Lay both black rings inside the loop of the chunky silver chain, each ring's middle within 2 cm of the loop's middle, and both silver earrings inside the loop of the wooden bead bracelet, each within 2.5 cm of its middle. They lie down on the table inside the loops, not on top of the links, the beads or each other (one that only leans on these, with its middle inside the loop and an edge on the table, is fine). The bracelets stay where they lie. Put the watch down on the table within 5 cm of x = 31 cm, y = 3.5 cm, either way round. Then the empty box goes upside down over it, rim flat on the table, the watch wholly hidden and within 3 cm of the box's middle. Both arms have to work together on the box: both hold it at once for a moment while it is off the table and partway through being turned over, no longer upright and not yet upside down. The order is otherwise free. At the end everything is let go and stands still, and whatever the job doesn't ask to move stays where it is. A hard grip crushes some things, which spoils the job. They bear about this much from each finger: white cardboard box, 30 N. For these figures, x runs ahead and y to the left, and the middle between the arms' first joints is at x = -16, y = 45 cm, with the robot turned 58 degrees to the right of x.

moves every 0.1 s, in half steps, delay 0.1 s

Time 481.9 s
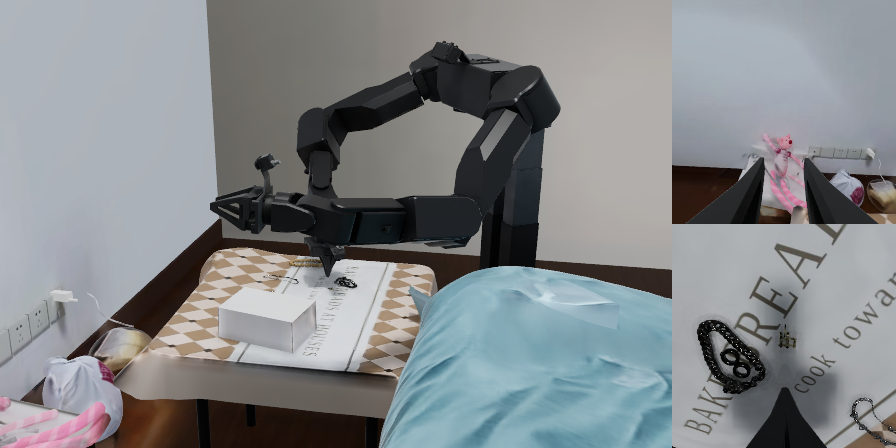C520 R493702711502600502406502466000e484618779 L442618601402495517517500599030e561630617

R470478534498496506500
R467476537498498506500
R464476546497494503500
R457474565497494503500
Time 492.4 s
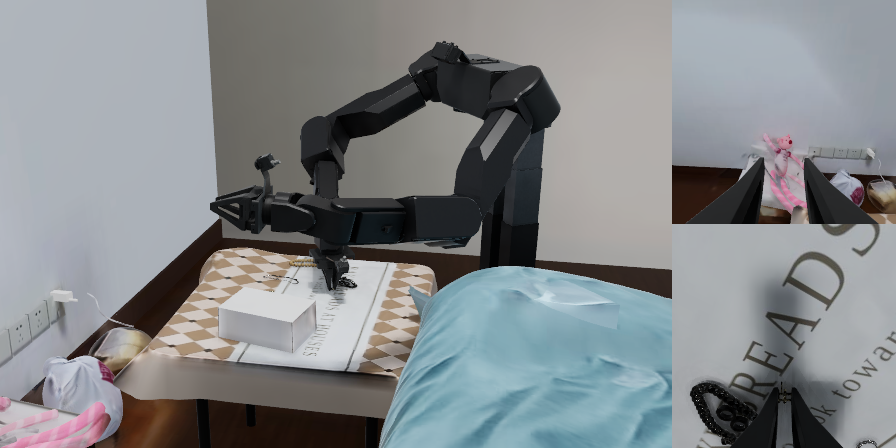C520 R496708701499600501404500471009e486623769 L442618601402495517517500599030e561630617

R500472500
R490458520498496499500
R474450542497494501500
R465460536
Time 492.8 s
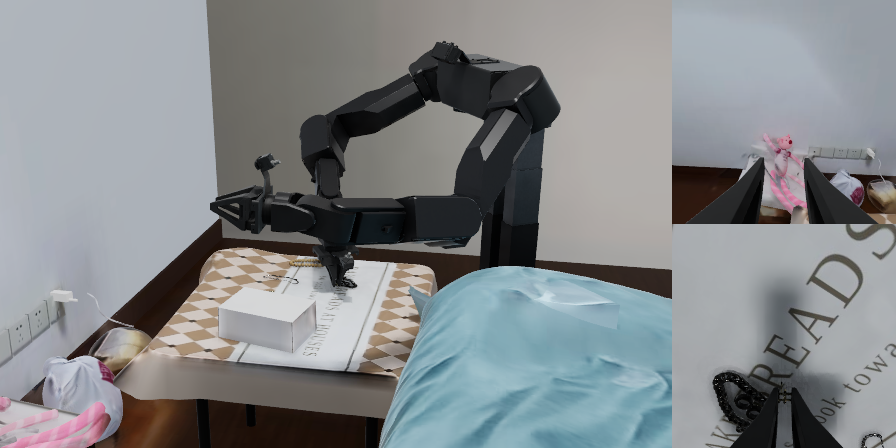C520 R498705704501600502405501468010e485622771 L442618601402495517517500599030e561630617

R466474539497498503500
R474482546496492500500
R464480563497492501500
R461484547
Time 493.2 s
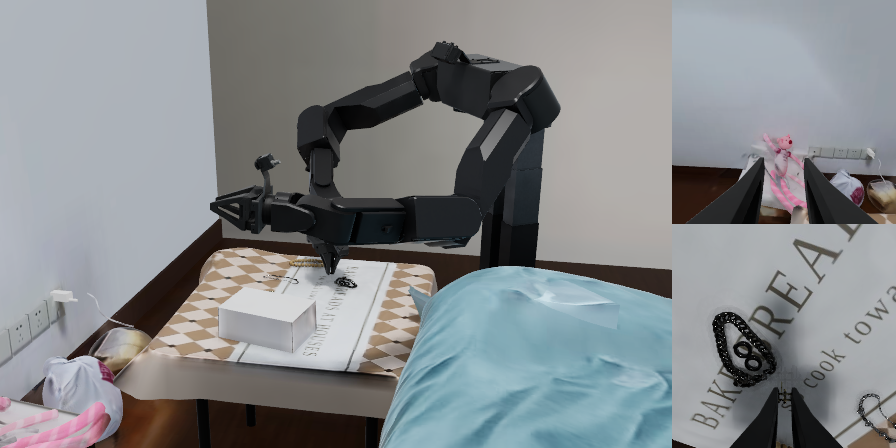C520 R494701713502600501407502464010e483617781 L442618601402495517517500599030e561630617

R467484543500498504500
R473484550499492504500
R463482565499492504500
R462486550
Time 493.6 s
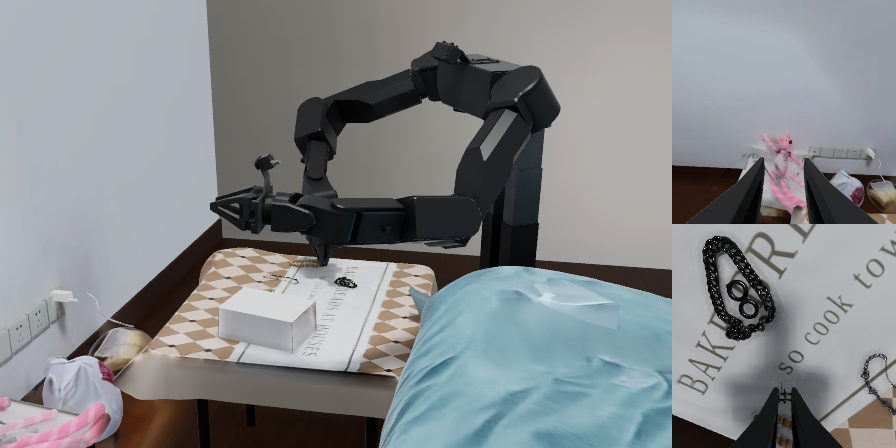C520 R490700724502600501408502460010e483613789 L442618601402495517517500599030e561630617

R468486541499498504500
R472486541497492503500
R466484551500494504500
R465486549
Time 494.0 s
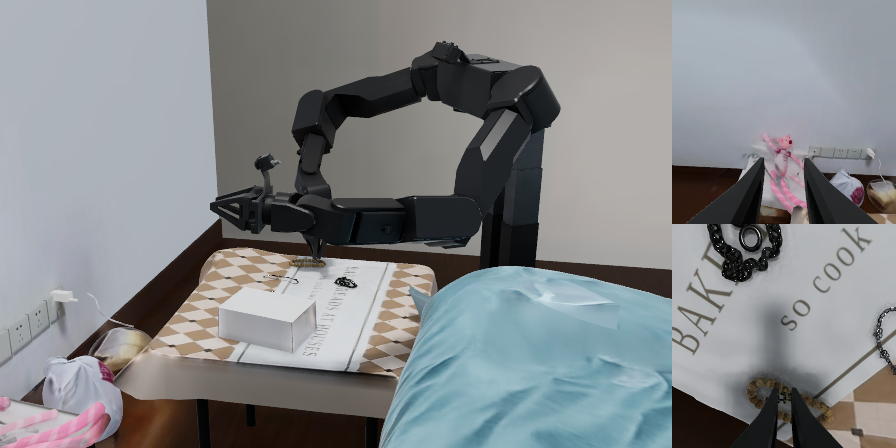C520 R485700733502600501410502456010e483610797 L442618601402495517517500599030e561630617

R477488521e504492525
R482498513499498504500e505500517
R482504508
R486510516
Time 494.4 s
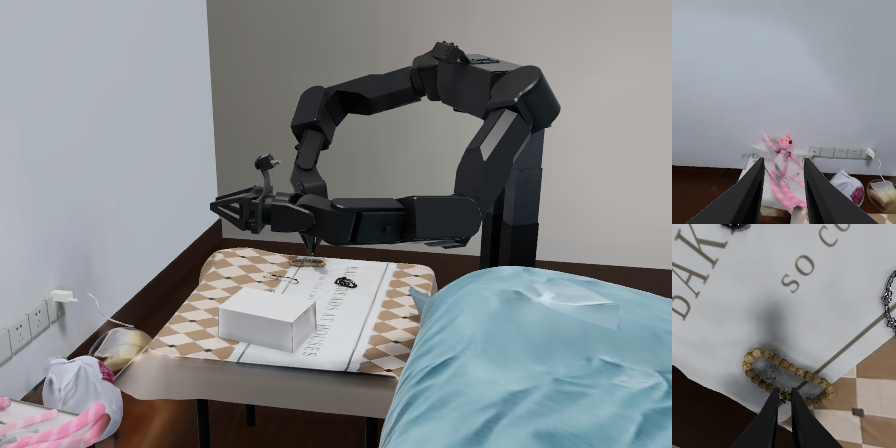C520 R483700738500600501411501454010e484608802 L442618601402495517517500599030e561630617

R484506515
R486506510
R488510504
R490512503
